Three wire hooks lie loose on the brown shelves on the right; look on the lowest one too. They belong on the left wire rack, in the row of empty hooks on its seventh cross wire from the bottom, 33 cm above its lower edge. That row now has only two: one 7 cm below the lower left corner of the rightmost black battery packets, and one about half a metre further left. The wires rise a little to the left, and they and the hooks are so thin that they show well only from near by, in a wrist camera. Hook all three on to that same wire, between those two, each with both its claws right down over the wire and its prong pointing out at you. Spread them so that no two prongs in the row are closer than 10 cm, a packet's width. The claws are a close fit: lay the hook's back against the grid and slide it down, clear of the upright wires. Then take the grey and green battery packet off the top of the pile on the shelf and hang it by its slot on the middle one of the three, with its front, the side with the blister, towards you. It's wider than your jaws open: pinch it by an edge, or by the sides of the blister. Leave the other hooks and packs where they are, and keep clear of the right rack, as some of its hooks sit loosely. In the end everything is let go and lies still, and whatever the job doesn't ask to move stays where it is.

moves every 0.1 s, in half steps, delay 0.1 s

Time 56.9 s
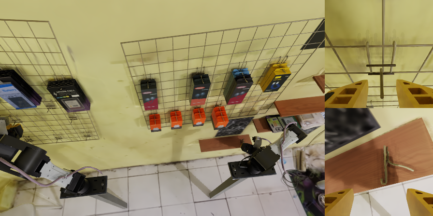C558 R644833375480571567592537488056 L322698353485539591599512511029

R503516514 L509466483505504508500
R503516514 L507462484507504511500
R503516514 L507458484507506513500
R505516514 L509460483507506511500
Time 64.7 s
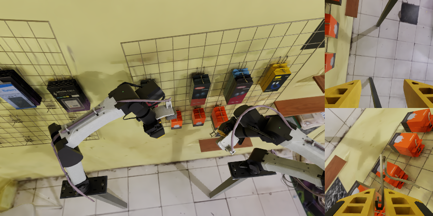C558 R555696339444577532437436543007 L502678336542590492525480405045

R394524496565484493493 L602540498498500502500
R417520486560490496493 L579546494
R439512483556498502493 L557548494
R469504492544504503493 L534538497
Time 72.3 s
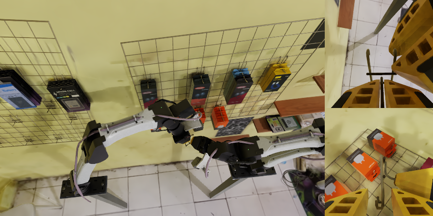C558 R532700331436556553434425500024 L525699334543590492525479405003

hold
R507492492
R515486485
R539466487494506506500
R554444496487514513500
R562428527473526534500 L496490500
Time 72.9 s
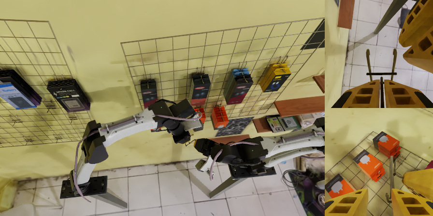C558 R539700328438560551431428502024 L525699334543590492525479405003

R560420551460536549500 L492482499
R568434563454540555500 L476466504
R568450557452538555500 L463448507
R561470543452532553500 L433440515504498494497
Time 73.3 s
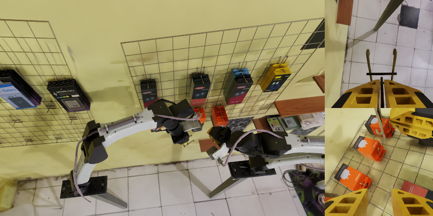C558 R551688339434550555460414531024 L522697332541591491526479406003

R558490534450530550500 L402446523506494494497
R550508526446526548500 L378474519506494498497
R545518517444524548500 L375494515506494500497
R535516509446522552500 L375512513506494502497
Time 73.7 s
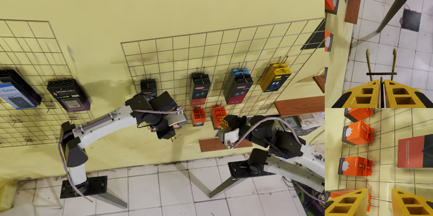C558 R564686349436545563496417556024 L503688335545589497530481407003

R530512504448520556500 L375516515506492502497
R528508506449520560500 L376516519508490499497
R528508506451520563500 L376512521510488497497
R531508508453520565500 L376512519512488495497
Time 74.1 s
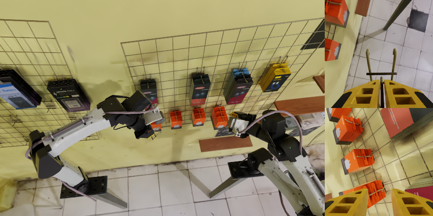C558 R574688354439541568533436569024 L482688338547588505538485409003

R535506513455520565500 L378512519514486495497
R543508519459522565500 L379514515516486495497
R550516526459522567500 L381516513517484493497
R566524527463524567500 L381518511521482493497
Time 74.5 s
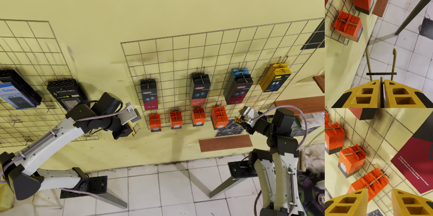C558 R585690360444538573565465568024 L460687341550584520549492413003

R576526528467528568500 L381520509523480494497
R588532527475530564500 L381526507524476498497
R594536525479532561500 L383532509526474498497
R603538520481534561500 L385538512526470500497
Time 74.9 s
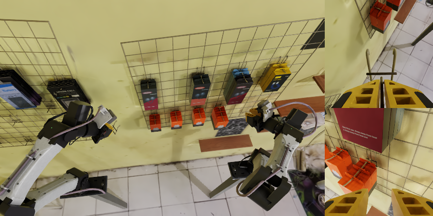C558 R602697366449535578585506552024 L437687342548576544565503424003

R607536518484536557500 L387542512526468502497
R615534516488538553500 L389544514526466504497
R623530517488542551500 L391542516526464506497
R631532514488544551500 L389542514522464508497
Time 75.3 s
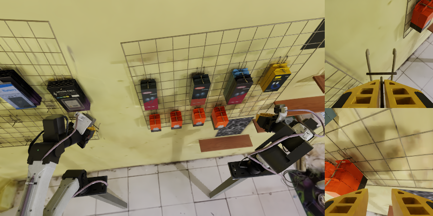C558 R620708368457532584587541528024 L416691345531565570583517447003

R634538510486544557500 L389538510520462507497
R632554504483544561500 L389532506520464505497
R630564502481546563500 L389530504518466503497
R627574495479546565500 L390526500516468499497
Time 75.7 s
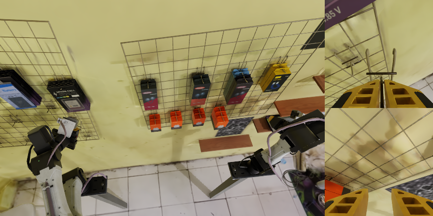C558 R641719369470531590576565502024 L393694347504554584593528478003

R623584489479548571500 L392524498517472493497
R616600482477548570500 L394524498515476483497
R610612476477550572500 L396526498516480475497
R598622471479550573500 L400526503518486469497
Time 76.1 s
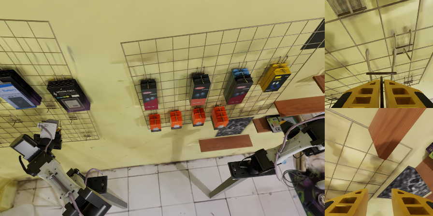C558 R660735367482534592549584478024 L371693346484544589596529503003

R591630467480552575500 L403530507520488467497
R568620471485546569500 L442530528514494471497
R552606476487542561500 L477528544508500473497
R533570494493530544500 L501524544504500476497
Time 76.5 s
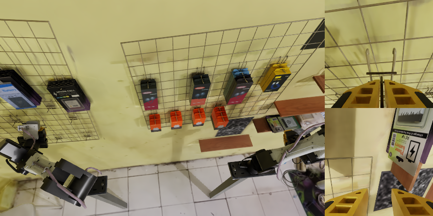C558 R671755364493538592515592463024 L356695350482536592597522510003

R522546508496520530500 L501526536499498480497
R513526513499512520500 L498524522497494484497
R503518514499506516500 L497526514495494486497
R499514510499502512500 L495526508495496488497
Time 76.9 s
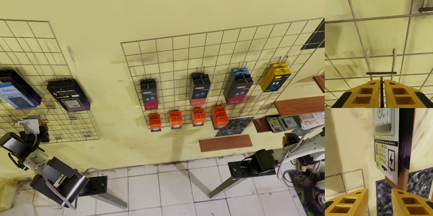C558 R674760365498539592502592461024 L357695355484535592598517510003

R500512504499500508500 L496526504495496490497
R502512502 L496524502495498492497
R502512502 L498520502494498494497
R502510500 L498520502496498494497
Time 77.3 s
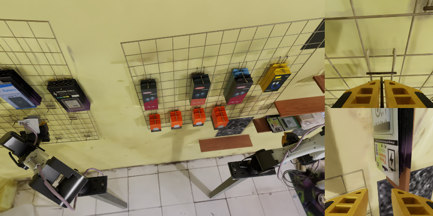C558 R674760365497540592500592460024 L357695355484535592598516511003

R502510500 L498520502496498494497
R502508500 L498518500496498494497
R500504500 L500514500
L502510500
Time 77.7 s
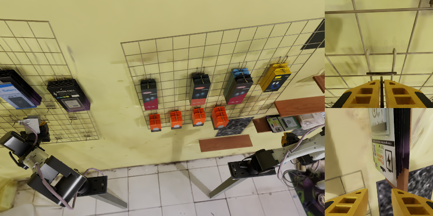C558 R674762365496540592498592460024 L356697355484537591598514512003

L502506500
L502506498
L502504498
hold
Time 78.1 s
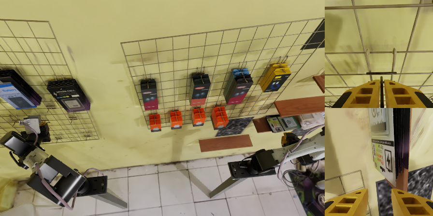C558 R674762365496540592499592460024 L356698355484538591598513512003

hold
hold
L501500510502502500497
L502502522506504500497
L502502524
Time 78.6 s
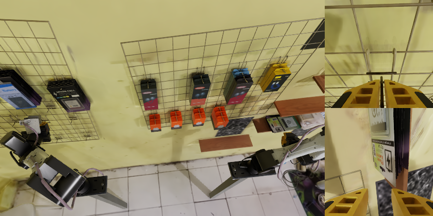C558 R674762365496540592499592460024 L357697357485536592598515511003

L501506512
L499502508
L497500508
L497498510
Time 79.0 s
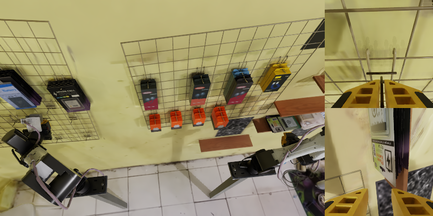C558 R674762365496540592499592460024 L357698359486535592599513510003

L497498508
L495502508
L493508508500498500497
L494518504498496500497
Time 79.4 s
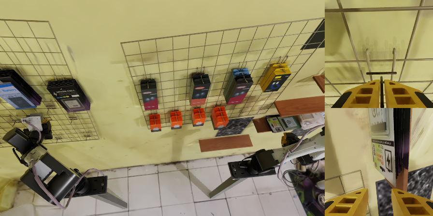C558 R674762365496540592499592460024 L357699360486535593599513510003

L494528498496496498497
L494534494494496496497
L495538488492496493497
L495532486494496496497
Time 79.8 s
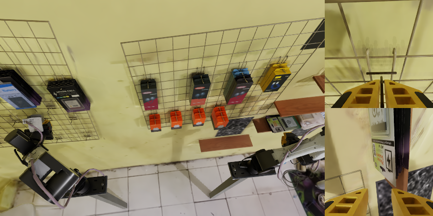C558 R674761365496540592499592460024 L357702360486536592599512511003

L499528488494498498497
L499534492494498496497
L498538494492496493497
L498542494491496491497
